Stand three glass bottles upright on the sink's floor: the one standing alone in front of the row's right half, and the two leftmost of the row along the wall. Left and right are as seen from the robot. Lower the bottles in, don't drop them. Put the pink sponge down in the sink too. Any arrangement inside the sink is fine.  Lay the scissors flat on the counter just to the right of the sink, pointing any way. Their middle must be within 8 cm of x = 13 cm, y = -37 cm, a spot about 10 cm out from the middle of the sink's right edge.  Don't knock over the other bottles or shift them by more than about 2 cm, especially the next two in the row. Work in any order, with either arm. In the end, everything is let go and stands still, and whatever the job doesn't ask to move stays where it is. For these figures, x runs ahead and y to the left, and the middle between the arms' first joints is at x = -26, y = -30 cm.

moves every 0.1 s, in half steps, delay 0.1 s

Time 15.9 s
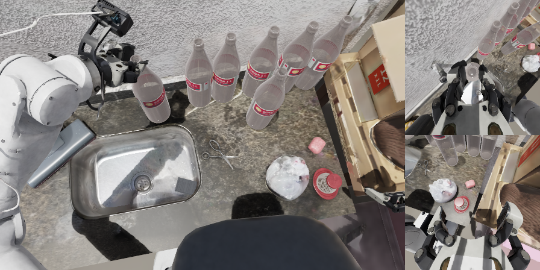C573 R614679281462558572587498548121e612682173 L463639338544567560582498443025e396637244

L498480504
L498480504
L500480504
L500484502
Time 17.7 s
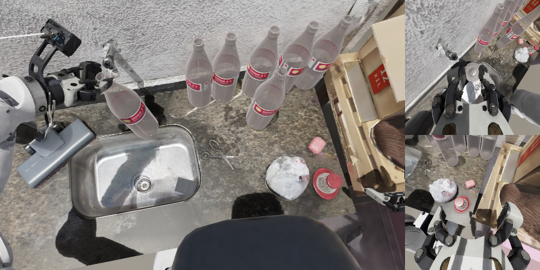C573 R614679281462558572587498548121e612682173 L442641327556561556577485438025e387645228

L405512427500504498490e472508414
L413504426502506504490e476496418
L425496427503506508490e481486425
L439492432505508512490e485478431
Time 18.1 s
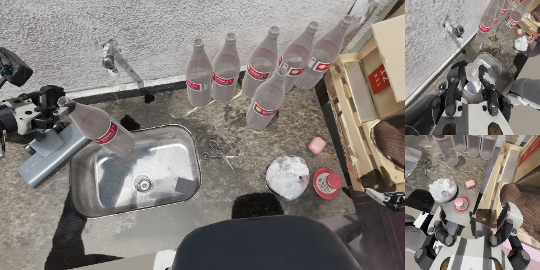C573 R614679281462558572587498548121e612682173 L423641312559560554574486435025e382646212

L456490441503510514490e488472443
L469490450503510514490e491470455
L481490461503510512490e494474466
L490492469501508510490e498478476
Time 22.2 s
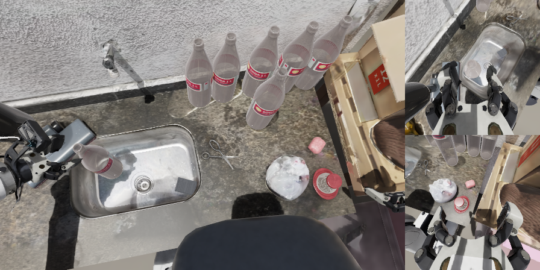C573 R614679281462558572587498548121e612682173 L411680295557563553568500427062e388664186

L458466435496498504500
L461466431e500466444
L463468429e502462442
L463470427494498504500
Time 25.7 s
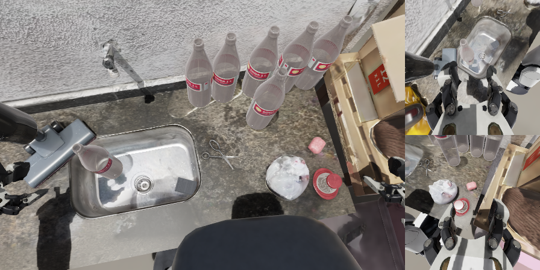C573 R611682287457559568584499554079e618680177 L401667275556565551569499427062e388656172

R441546570490472497500e551494582
R441554568487472491500e552486586
R448560561485472487500e548476586
R461562549485474485500e543470581
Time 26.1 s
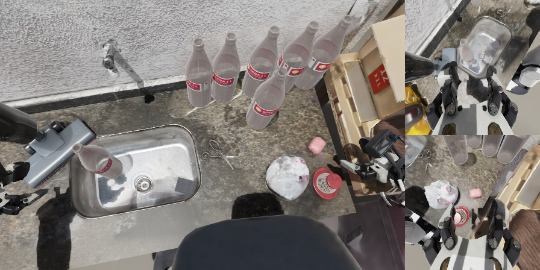C573 R600692301448566554572501569079e627678192 L401667275556565551569499427062e388656172

R475560538485480481500e535468571
R488552527485484481500e528468558
R497538518489488483500e521472544
R501524512495494490500e512482525
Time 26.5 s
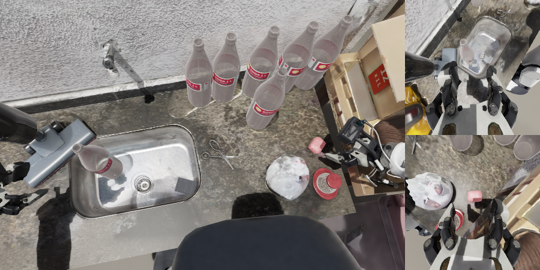C573 R596704307451577540563499578079e634672205 L401667275556565551569499427062e388656172

R498510506e503494510
R498502500
hold
hold
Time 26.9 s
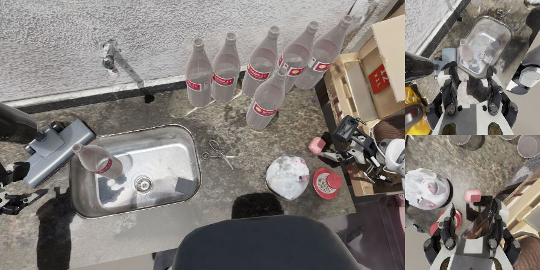C573 R596706308453579538561499579079e635671208 L401667275556565551569499427062e388656172

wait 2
R496520506e496510504
R487566517e483532509
R470604522e471548514
R463588515e473542514
R476540506e487520509
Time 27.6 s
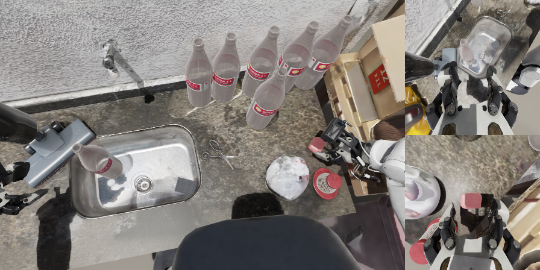C573 R594720312453580538561498579079e632676209 L401667275556565551569499427062e388656172

R492508503
hold
hold
hold
R500500500500500500461
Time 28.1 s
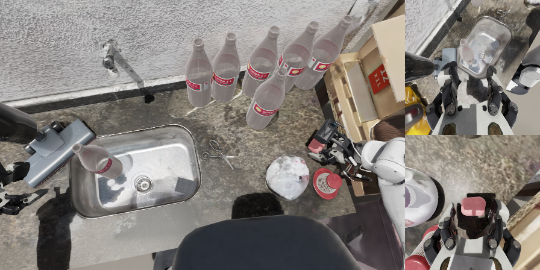C573 R592723312453579538561499579079e631678210 L401667275556565551569499427062e388656172

R500498500500500500461
R500498500500500500474
R500498500500500500491
hold
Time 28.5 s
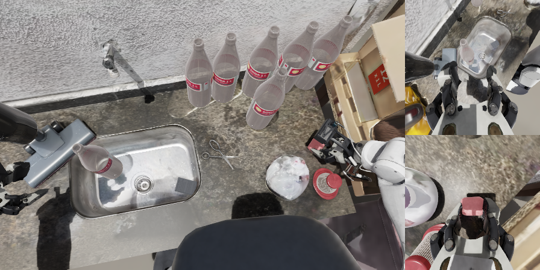C573 R591723312452579538561499579044e631678210 L401667275556565551569499427062e388656172

hold
R500472500
R498446500500500500506
R494418500e531448510
R488404497500496498500e537436515
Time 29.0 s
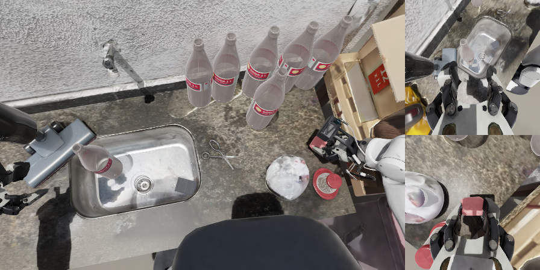C573 R591715312452579538561500579044e633674211 L401667275556565551569499427062e388656172

R461416491498486494500
R435432487499480492500
R419440484499476492500
R417442484499476492500
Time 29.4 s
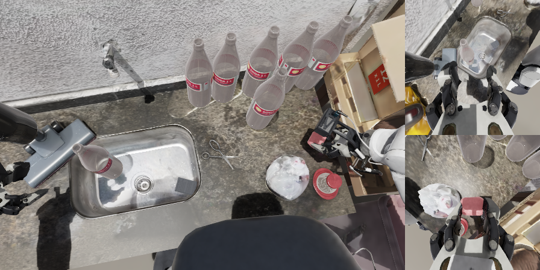C573 R581699310450581532554500584044e639662217 L401667275556565551569499427062e388656172

R417442484499476492500e506444559
R421442485501476490500e479522571
R405430487502474494500
R397424489502472498500
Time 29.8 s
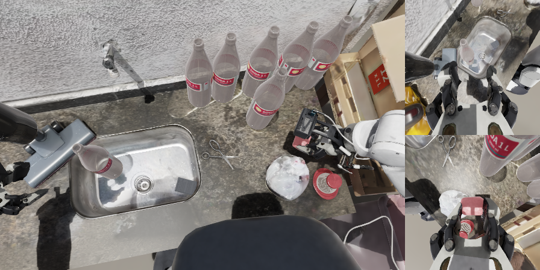C573 R565689306452585522540499592044e639654229 L401667275556565551569499427062e388656172

R401426489502474498500e461490596
R406432490502476496500e476440585
R414434490502476494500
R414436490500476494500
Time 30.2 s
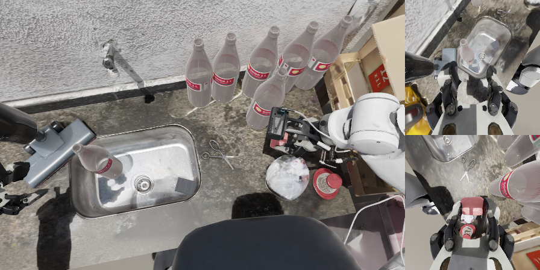C573 R543674302451586511521500598044e631653248 L401667275556565551569499427062e388656172

R448460496500486496500
R486484503
hold
hold
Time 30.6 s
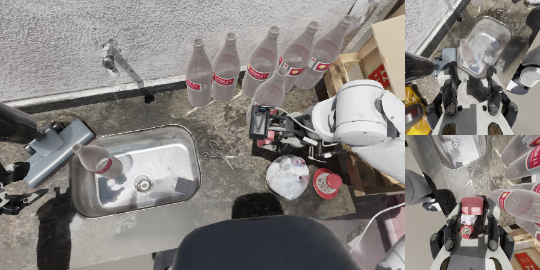C573 R537669302451587508515499599044e627646256 L401667275556565551569499427062e388656172

hold
R492504501e496500506
R468512506498498502500e483504521
R435522510496492504500e461510539
R405534509494488506500e440516556
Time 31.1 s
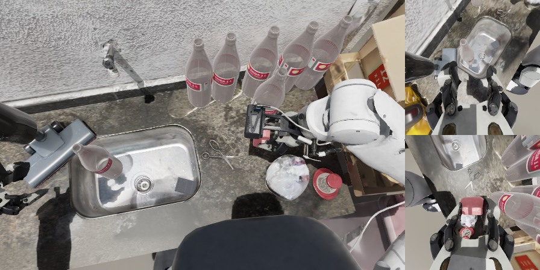C573 R531672303450587506513501599044e622647261 L401667275556565551569499427062e388656172

R379546506492486505500e421518565
R360558496492484503500e405518568
R347566483494482500500e389516565
R342570469496480498500e378514558
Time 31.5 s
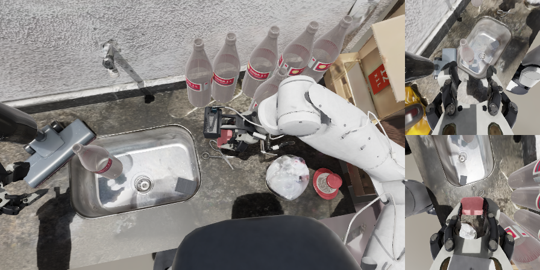C573 R508681304448585498504505600044e608650271 L401667275556565551569499427062e388656172

R343572457498480496500e372510547
R351572448502480494500e371506535
R364568442507480492500e376504522
R382560442509482493500e389502510
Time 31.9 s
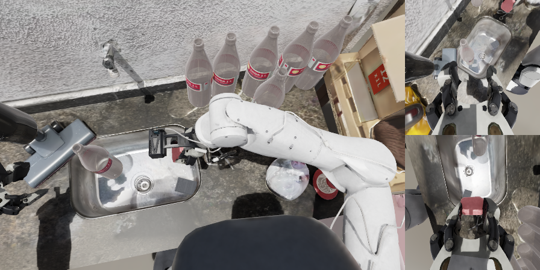C573 R477695295451587492491504599044e583652280 L401667275556565551569499427062e388656172

R403548447508484495500e408500504
R429536459508486497500e432498499
R460522475506492498500e460498497
R485508489e484500499
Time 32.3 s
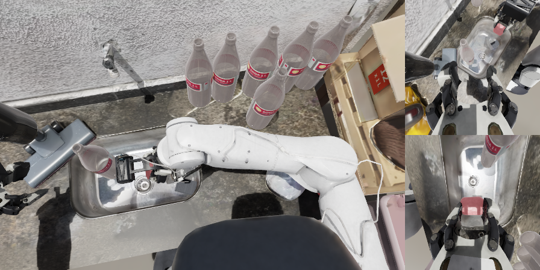C573 R459704286455589492481499598044e566652281 L401667275556565551569499427062e388656172

R496500500
hold
hold
hold
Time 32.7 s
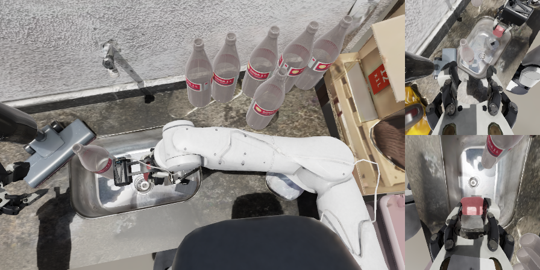C573 R458705285455589492480499598044e564653280 L401667275556565551569499427062e388656172

hold
R492530499494508500500e494514496
R482610503480528501500e485548485
R484708503472548496500e474586468
R504764498475556490500e469604454
R523750486485550489500e472596448
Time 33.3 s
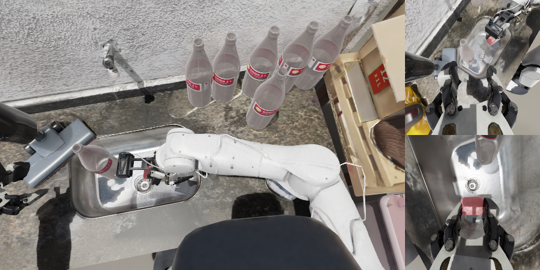C573 R454731288452588493505511599044e561662277 L401667275556565551569499427062e388656172

R529674482493532489500e481566461
R515578483496510494500e489530481
R501518492
hold
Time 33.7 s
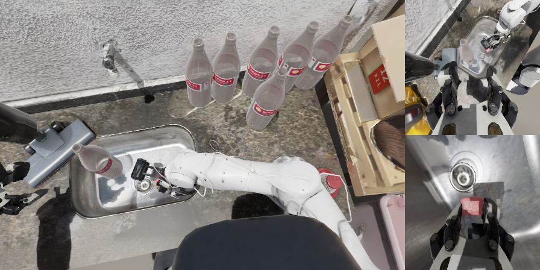C573 R458759286456590497524515596044e558674271 L401667275556565551569499427062e388656172

hold
hold
R500504498
R500506498
R500504500500500500534
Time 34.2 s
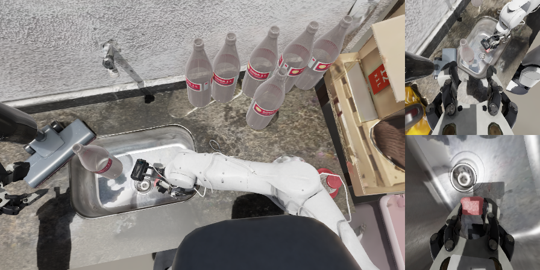C573 R458759286456590497524515596044e558674270 L401667275556565551569499427062e388656172

R500504498500500500534
R502498500500500500523
R504494500500500500506
R502454502
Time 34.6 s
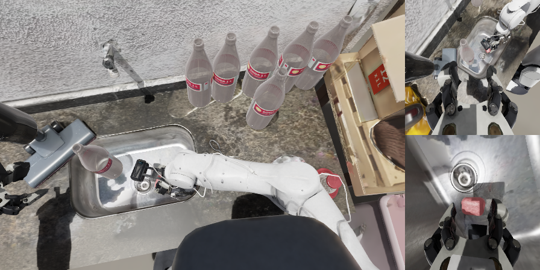C573 R458760285456590497524515596077e558674271 L401667275556565551569499427062e388656172

R500414502
R498400502502500502487
R506410506502500500487
R506448506500500500491
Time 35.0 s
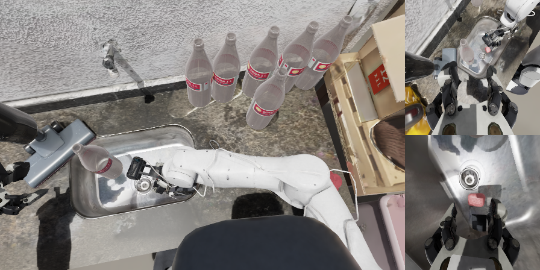C573 R458745285457590497524515596070e561669274 L401667275556565551569499427062e388656172

R501480508
R504500504
hold
hold
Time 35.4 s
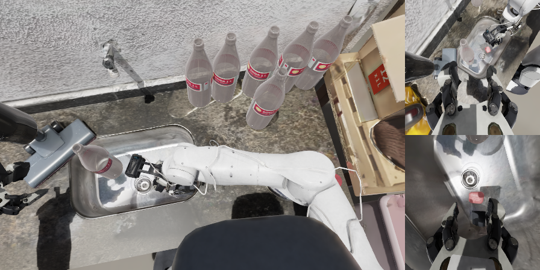C573 R458741286456590497524515596065e563666276 L401667275556565551569499427062e388656172

hold
R511474517502508500500
R520448531506516502500
R527420550508522505500
R532408554510524503500
R534402560510526503500
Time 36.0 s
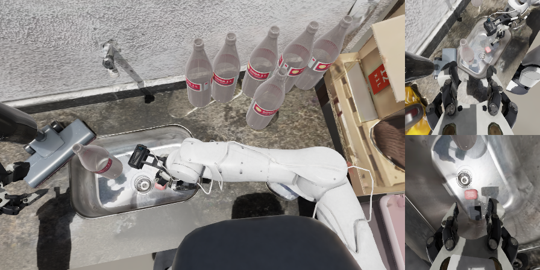C573 R463730292456589506536512593065e569663278 L401667275556565551569499427062e388656172

R532402556510526505500
R532402558510526505500
R532400558510526505500
R534400560512526505500
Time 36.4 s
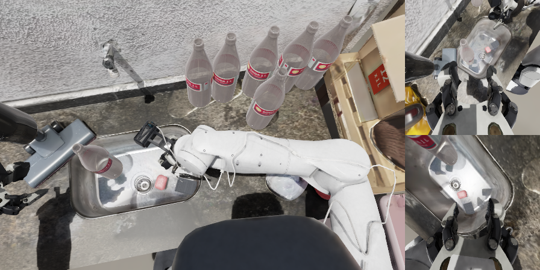C573 R470711304456588520553507585065e576655280 L401667275556565551569499427062e388656172

R534400558512526505500
R534402556510526503500
R534400558510526503500
R534400558510528505500
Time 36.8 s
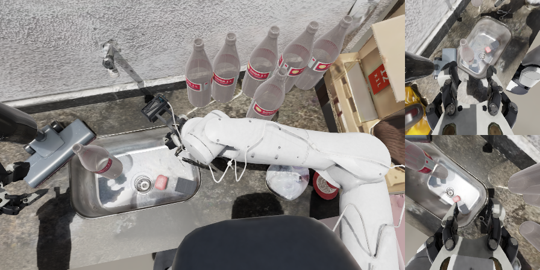C573 R478692316460585534568503573065e580646282 L401667275556565551569499427062e388656172

R534400558510528505500
R534400560510526503500
R536400561512526503500
R536398561512528505500
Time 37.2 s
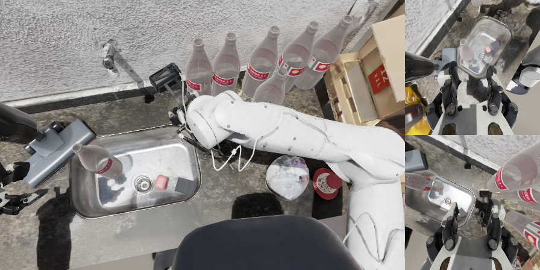C573 R485672327466582546581500559065e582635282 L401667275556565551569499427062e388656172

R536400561510528505500
R536398561512528505500e497426490
R532398556512528503500e493422487
R536398559512528501500
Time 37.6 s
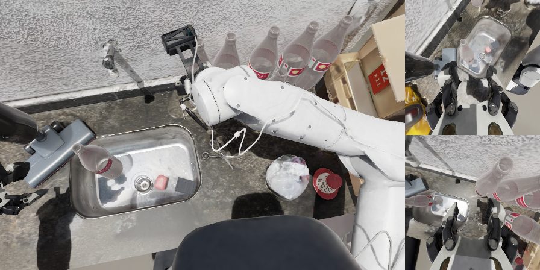C573 R492653339474578558591500542065e582623281 L401667275556565551569499427062e388656172

R534402556510526503500
R522440536506516502500
R507480513504506500500
hold
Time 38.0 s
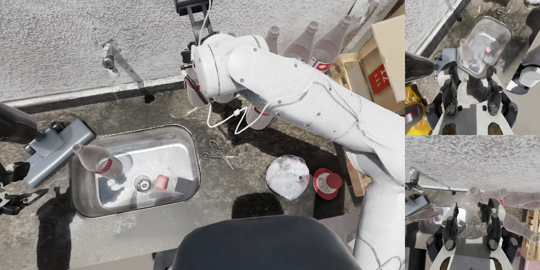C573 R498638348482574565596499528065e580614279 L401667275556565551569499427062e388656172

hold
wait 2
R492522526e486514505
R481566569e465542516
R483590575e461552517
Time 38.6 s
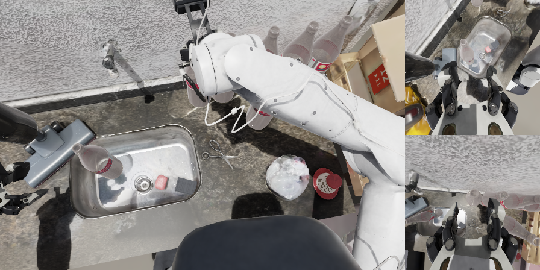C573 R496640352481573566596498528065e578615279 L401667275556565551569499427062e388656172

R493562538e477532508
R497520508
hold
hold
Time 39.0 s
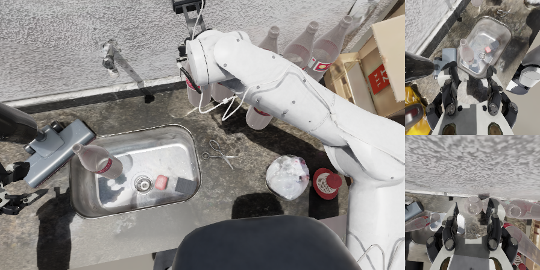C573 R495650359482574565596498528065e574621281 L401667275556565551569499427062e388656172

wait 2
R500498500498500500460
R500498500498500500460
R500498500500500500460
R500498500500500500467
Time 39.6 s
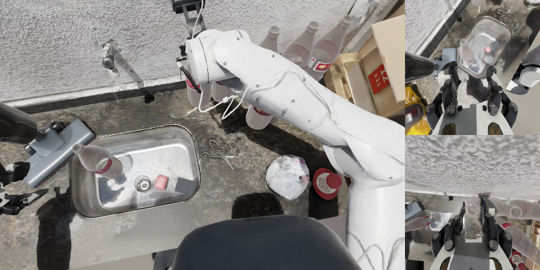C573 R495650359482574565596499528030e573621281 L401667275556565551569499427062e388656172

R500498500500500500474
R500498500500500500474
R481468481500500500474
R462440463
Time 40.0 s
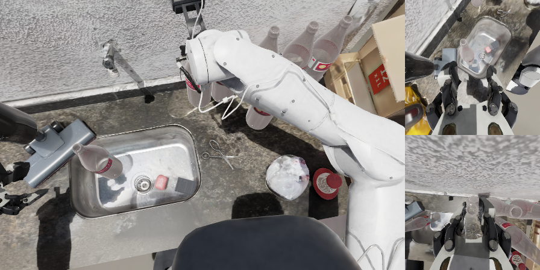C573 R495650358483575564596499528026e573620281 L401667275556565551569499427062e388656172

R443422452
R441424450506500502490
R464452469
R486474493e495480492
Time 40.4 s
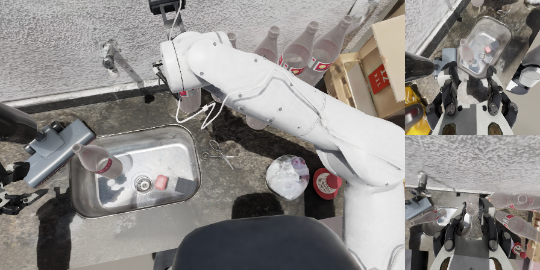C573 R485639348482575564596499528026e566613279 L401667275556565551569499427062e388656172

R504488506e502488496
R507486509
R505486508
R505488508
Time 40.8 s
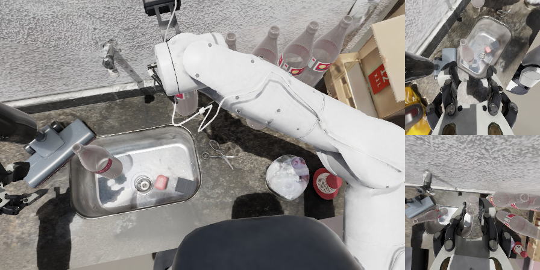C573 R484638347482575564596499529026e565611278 L401667275556565551569499427062e388656172

R502490506
R502494504
R500496502
hold
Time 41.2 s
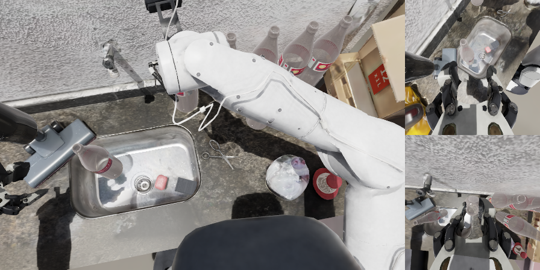C573 R484637348482574565596499528026e566611278 L401667275556565551569499427062e388656172

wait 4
R487502491500494498490e496500500
R448508468500476496490e486500499
R398514435500454494490e474500496
R363524398500436494490e462500495
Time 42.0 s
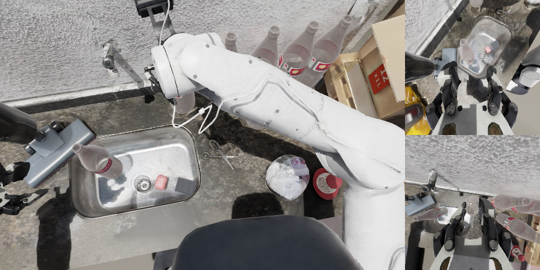C573 R477638345476574563592497539026e564611277 L401667275556565551569499427062e388656172

R348528371500428496490e460502493
R354528354498426500490e458502493
R372528351496432502490e463504491
R405524371496446504490e468504494
